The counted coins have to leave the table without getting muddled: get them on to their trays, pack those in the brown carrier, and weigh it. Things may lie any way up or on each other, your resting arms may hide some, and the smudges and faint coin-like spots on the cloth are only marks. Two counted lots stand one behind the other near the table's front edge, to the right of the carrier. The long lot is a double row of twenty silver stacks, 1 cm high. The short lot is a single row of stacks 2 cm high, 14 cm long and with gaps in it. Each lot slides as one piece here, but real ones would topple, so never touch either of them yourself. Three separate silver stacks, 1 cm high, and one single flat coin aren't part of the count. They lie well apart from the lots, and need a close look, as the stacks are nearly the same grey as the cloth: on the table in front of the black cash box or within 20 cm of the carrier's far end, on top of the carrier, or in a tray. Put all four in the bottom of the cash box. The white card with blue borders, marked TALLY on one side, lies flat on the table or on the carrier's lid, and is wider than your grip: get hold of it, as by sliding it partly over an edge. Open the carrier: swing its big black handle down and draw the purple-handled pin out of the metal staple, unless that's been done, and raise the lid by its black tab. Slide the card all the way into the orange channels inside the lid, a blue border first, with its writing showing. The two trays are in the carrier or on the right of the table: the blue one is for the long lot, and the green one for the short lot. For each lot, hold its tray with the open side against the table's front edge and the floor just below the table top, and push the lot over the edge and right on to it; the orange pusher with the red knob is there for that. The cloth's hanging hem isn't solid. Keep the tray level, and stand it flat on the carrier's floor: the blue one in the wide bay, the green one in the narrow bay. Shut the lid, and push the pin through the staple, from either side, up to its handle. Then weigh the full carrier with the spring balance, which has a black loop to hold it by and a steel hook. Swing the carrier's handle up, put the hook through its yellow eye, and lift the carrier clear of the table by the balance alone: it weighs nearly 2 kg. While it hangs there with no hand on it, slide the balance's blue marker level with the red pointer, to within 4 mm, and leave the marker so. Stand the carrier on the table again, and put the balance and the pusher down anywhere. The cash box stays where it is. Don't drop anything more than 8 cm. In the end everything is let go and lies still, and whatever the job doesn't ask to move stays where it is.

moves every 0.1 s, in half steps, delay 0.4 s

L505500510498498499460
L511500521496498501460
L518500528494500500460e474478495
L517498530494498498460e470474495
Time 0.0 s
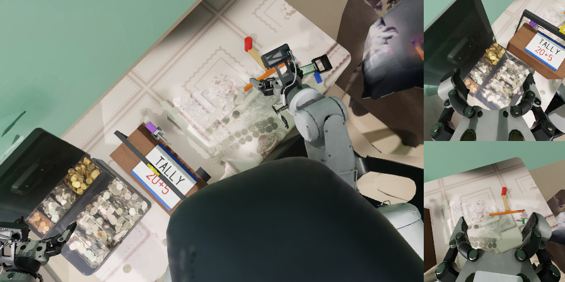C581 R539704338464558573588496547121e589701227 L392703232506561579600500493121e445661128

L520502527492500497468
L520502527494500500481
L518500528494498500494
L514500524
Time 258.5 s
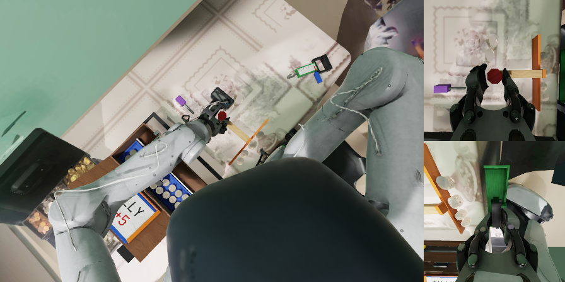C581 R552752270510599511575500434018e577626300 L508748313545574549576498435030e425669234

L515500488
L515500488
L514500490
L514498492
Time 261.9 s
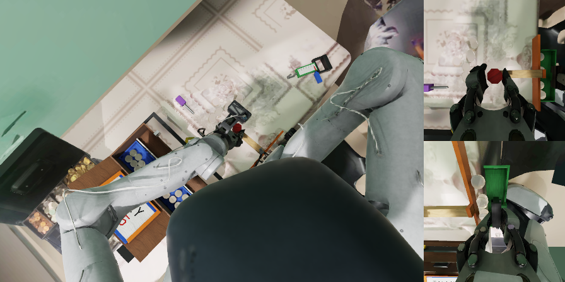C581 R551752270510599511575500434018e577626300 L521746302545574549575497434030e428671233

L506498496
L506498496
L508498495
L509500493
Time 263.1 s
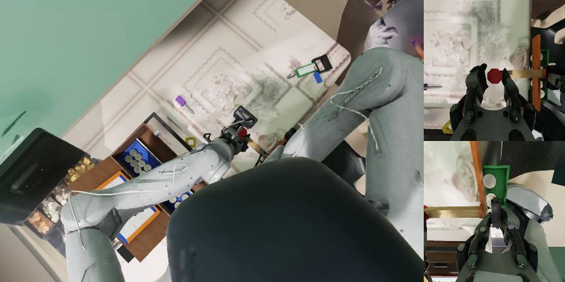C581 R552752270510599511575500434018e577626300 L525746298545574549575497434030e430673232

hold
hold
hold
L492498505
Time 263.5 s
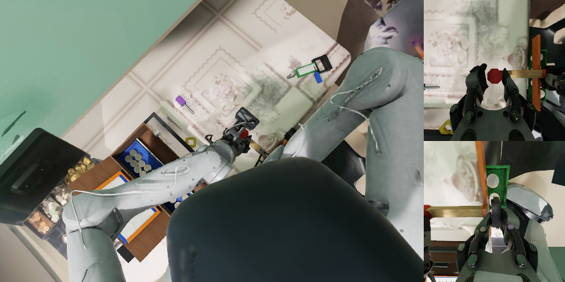C581 R552752270510599511575500434018e577626300 L526746297545574549575497434030e430674232

L484496515
L477494521
L473494528
L471494528
L473492526
L476492525
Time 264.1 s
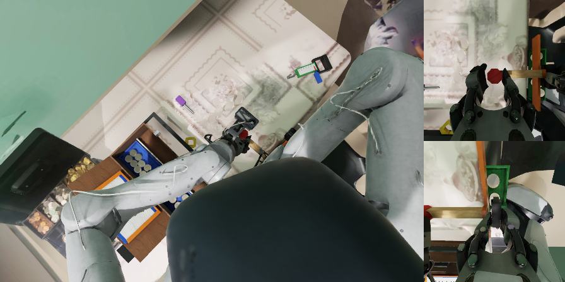C581 R551752270510599511575500434018e577626300 L526745297546574548575497433030e429673232

L479494522
L480496520
L482494521
L482494521
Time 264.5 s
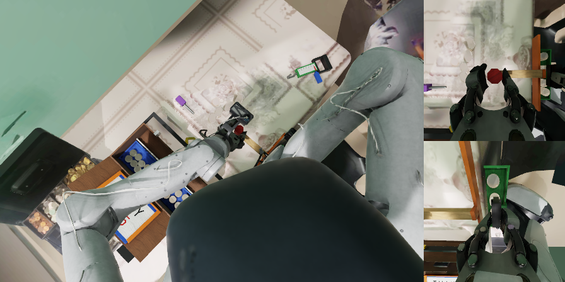C581 R551752270510599511575500434018e577626300 L522745300546575548575497433030e428672232

L482492519
L483494517
L484494515
L484496515
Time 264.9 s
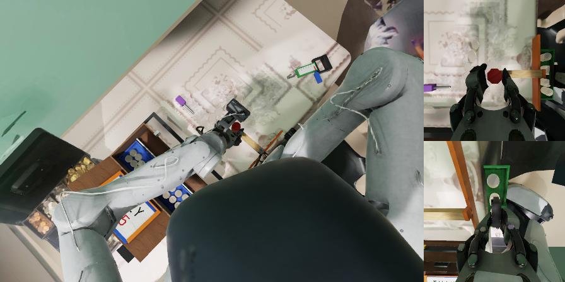C581 R551752270510599511575500434018e577626300 L520744303546575548575497433030e427671233

L484496515
L486496516
L486494516e496502494
L484494515e496502494
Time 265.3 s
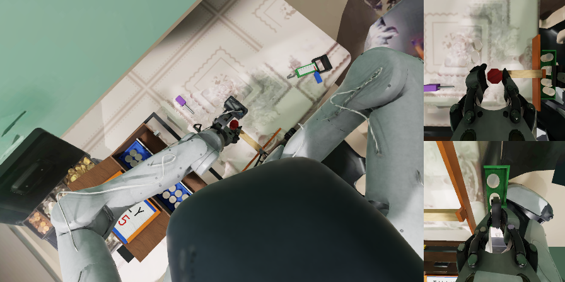C581 R551752270510599511575500434018e577626300 L518743304546574548575497433030e426670233

L484496513
L485498512
L484498513
L484496515
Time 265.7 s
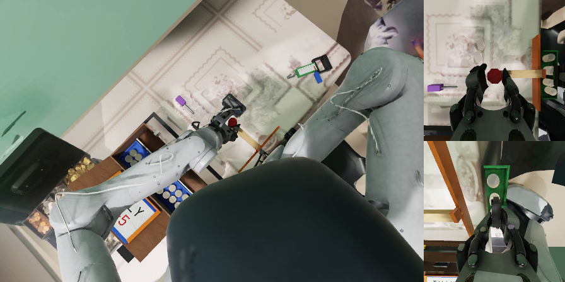C581 R551752270510599511575500434018e577626300 L516742306546574548575497433030e425670233

L484496513
L490496511
L491498507
L493498508
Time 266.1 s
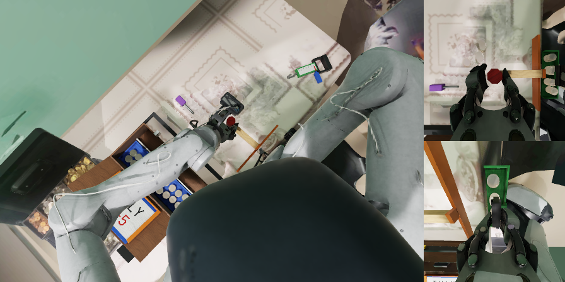C581 R551752270510599511575500434018e577626300 L515742307546574548575497433030e425670232

L493498508
L493498508
L493498508
L493498508
L496498505
L497498503
hold
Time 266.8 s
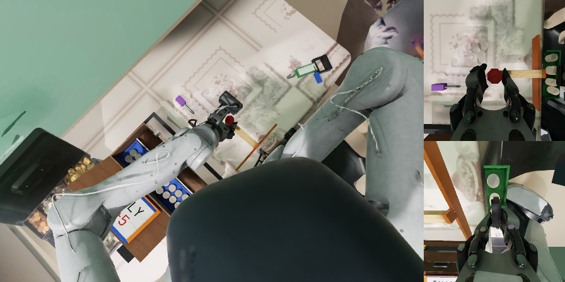C581 R551752270510599511575500434018e577626300 L514742308546574548575497434030e425670232

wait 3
L497510503496500494490
L493522506493500491490
L489528507491498490490
L494526504491498490490
L499522504493498491490
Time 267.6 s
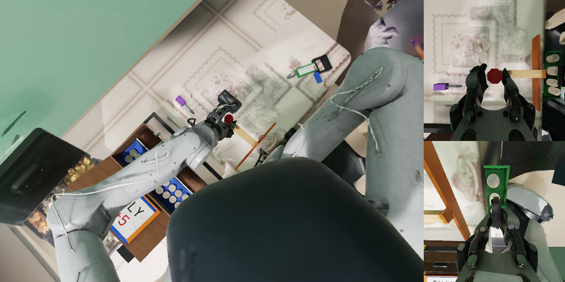C581 R551752270510599511575500434018e577626300 L514742309547574548575496434030e425670232

L499514502496500494490
L500512500495500496490
L501514503494500493490
L499516502494500493490
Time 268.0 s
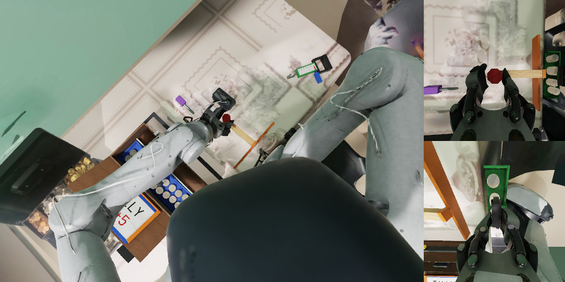C581 R551752270510599511575500434018e577626300 L512746310551574544575487435030e425671232

L497516501495500496490
L499514502495500496490
L502512501498500495490
L502510501498500495490
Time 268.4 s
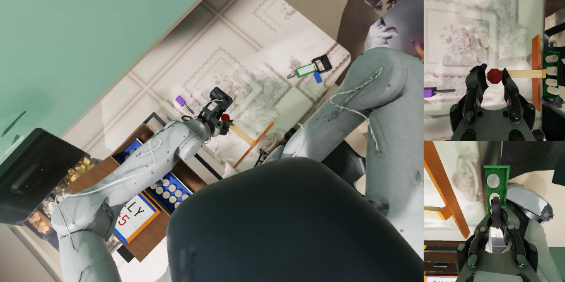C581 R551752270510599511575500434018e577626300 L511749310554573541574482435030e426672232

L503512499495500496490
L501510503
L502510501497500497490
L503510499
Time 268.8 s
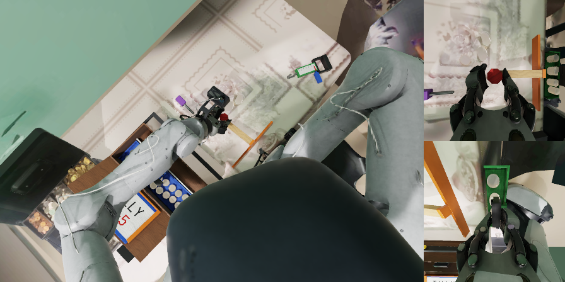C581 R551752270510599511575500434018e577626300 L510751311556573540573478436030e427672232

L503510499
L505510498
L505512498
L504514495
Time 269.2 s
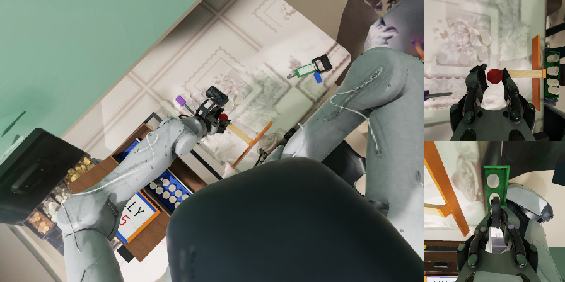C581 R551752270510599511575500434018e577626300 L510753311557572538573476436030e429673232

L504514495
L504508495
L503504497500500500523
L503502497500500500523
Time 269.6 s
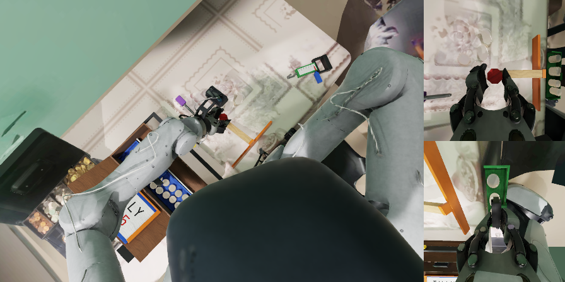C581 R551752270510599511575500434018e577626300 L510755312558572538573475436030e429673232

L503502497500500500520
L503502497500500500505
L503504497
L503504497
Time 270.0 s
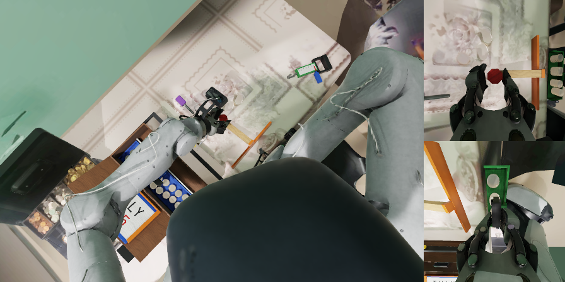C581 R551752270510599511575500434018e577626300 L510756312558572538573475437040e430674232

L503504497
L503502497
L501502496
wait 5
R501496498 L495492496
R503494497 L492480493
R503492497 L489472494
R503490497 L488468498
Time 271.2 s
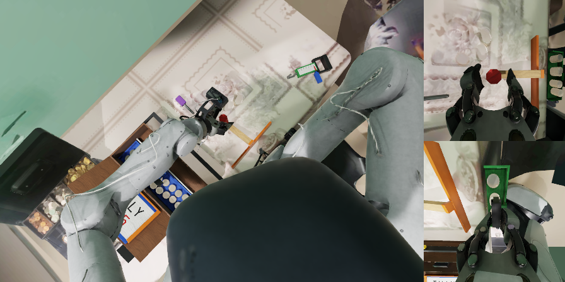C581 R551752270510599511575500434018e577626300 L511756311558572538573475437052e430674232

R503490497 L486470497
R504490495 L487470495
R504492495 L489470496
R504492495 L489470496
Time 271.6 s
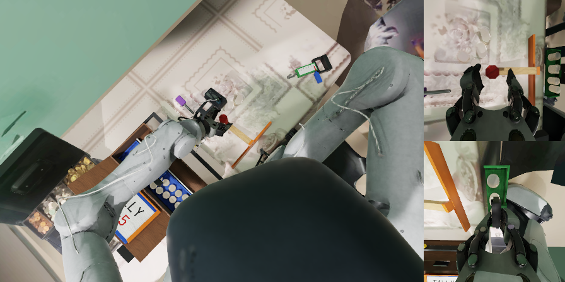C581 R552751270510599511575500434018e578625299 L509752310558572538573475437052e427673231

R503488497 L489472496501500498460
R500482500 L488472493501500498460
R497480501 L488472493502500501466
R496480501 L488470493502498501485
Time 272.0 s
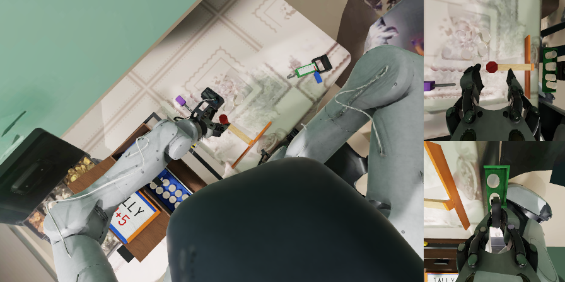C581 R553749269510599511575500434018e578624299 L507747308558572538573475437052e422671229

R496480501 L489470494e483498481
R497480501 L488470493e483500481
R497480501 L490472492
R496480501 L490474492503500499500
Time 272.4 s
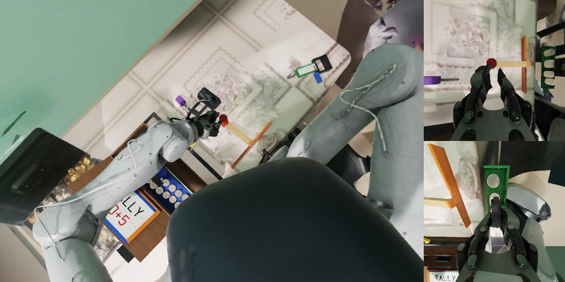C581 R553746269510599511575500434018e579621299 L504742306558572539573475437008e418669227

R490480505500496500490 L488474491
R484482509500494500490 L488472491503498499500
R481482512500492500490 L488470491
R481482512500492500490 L488470491502498501500
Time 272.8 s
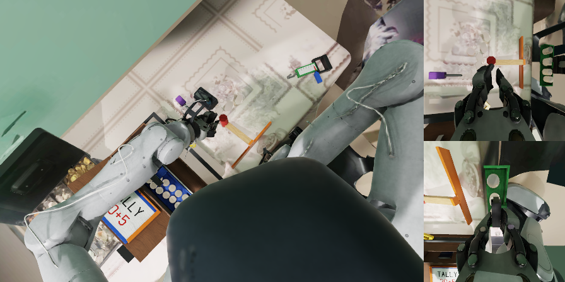C581 R553743270510599511575500434018e581618298 L502737305558572539574476437004e415668224

R481482512501494503490 L488472493
R481484512501494503490 L490472492503498499500
R481484510500492500490 L488472491
R481484510500494500490 L488472491503500499500
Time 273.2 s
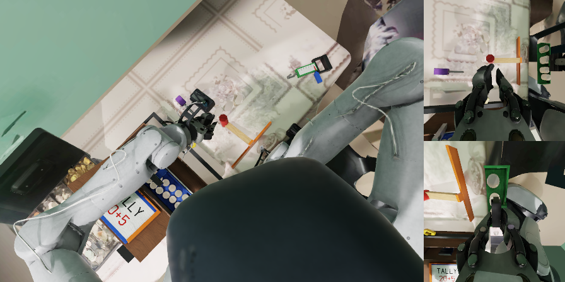C581 R550739271510599511578499437018e580615298 L500732303558571541574476437004e411666221

R479484511500492500490 L488472491504500501500
R479486510500490500490 L488472491
R477486511499490502490 L488470491503498499500e488498481
R477488511499490502490 L488470493e489498479
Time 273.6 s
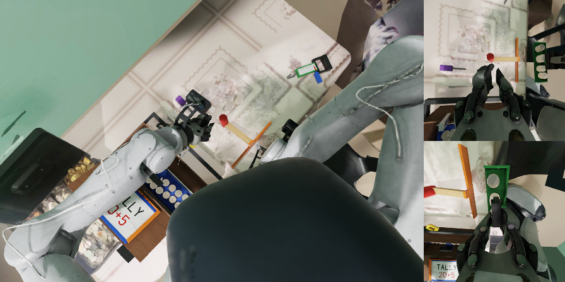C581 R547736273510599512580499440018e580612297 L498727301557570542575477438004e408664218

R476488513502490501490 L488474491
R474486512502490501490 L489474490502498501500
R475486510500490500490 L489474490
R477488511499490502490 L490472492503498499500
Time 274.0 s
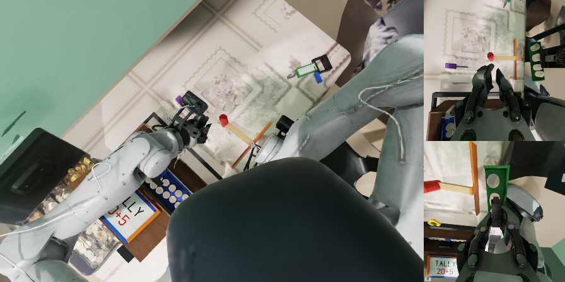C581 R544733275509599511584499445018e578609296 L495721299557569544575478438004e405662215

R478490509501490503490 L488472493
R478490509502490501490 L486474491504498499500
R476490506500488500490 L485474488
R476490506500488500490 L485474488
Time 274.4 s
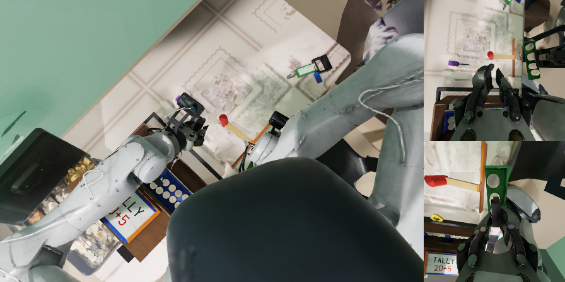C581 R540731277508599512587499451018e576607296 L493716296556569545576478439004e403661212

R476490508502488501490 L485476488502498501500
R476490508501488503490 L484474490
R476490508499488502490 L485474488504498499500
R478492507500490500490 L486476491
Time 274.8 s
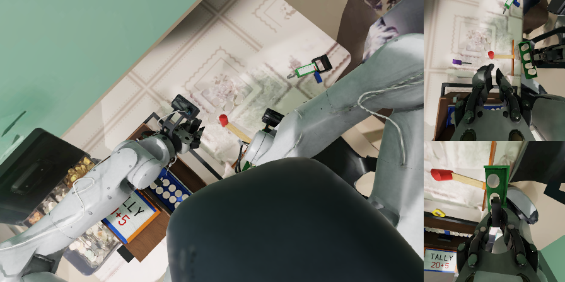C581 R536729278507599513590499457018e574605295 L491712294556568547576479439004e400658209

R478492507502490501490 L484482486
R477492504500488500490 L483484483503498499500
R476490506500488500490 L481484482e490492464
R474490507501488503490 L481486482504498499500e492492465
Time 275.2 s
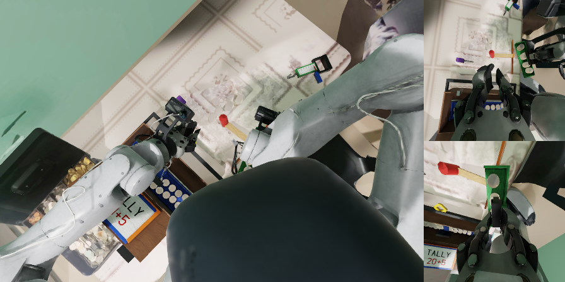C581 R532728280506599513593499464018e573604295 L488707292555567549577481440004e397655205

R476492506501490503490 L479486482
R477492504500490500490 L480486480503496499500
R476492506500488500490 L481484482504496499500
R476492506502488501490 L483488483
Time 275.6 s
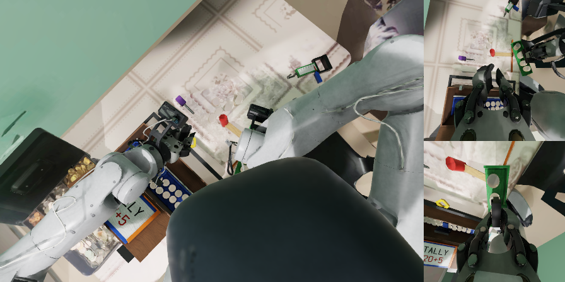C581 R528726281505599514596499471018e570603294 L484704289555566551578481440004e395653199

R477492504502490501490 L481492482503498499500
R476492502500488500490 L479494482503498499500
R475492504499488502490 L478498479504498501500
R475494504499490502490 L478498479504496499500
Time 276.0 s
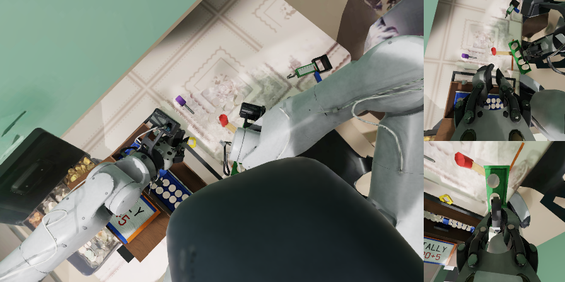C581 R524725282504599514598499478018e568602294 L480701285554564554579483441004e393649193

R478494503500490500490 L479498477
R476494502502488501490 L479498477502498501500
R476494502502488501490 L480498480504498499500
R478494501500490500490 L480498480
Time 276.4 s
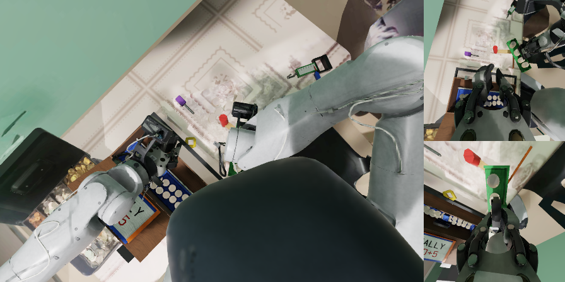C581 R520724282503599514599499485018e566602293 L476700281553563557580484442004e392645187

R477494500500490500490 L478502479503498499500
R477496500499488502490 L478500479
R475496497499488502490 L479502477503498499500
R478496496500490500490 L478502479
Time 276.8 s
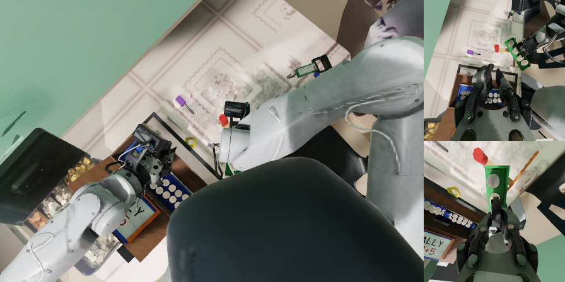C581 R516723283502599515600499492018e564601293 L472699277553561560581486443004e391639180

R475496497500488500490 L479504477503498499500
R475498497500488500490 L478502479
R475498497500490500490e474490488 L479502477503498499500
R478496496500490500490e473486486 L478502479
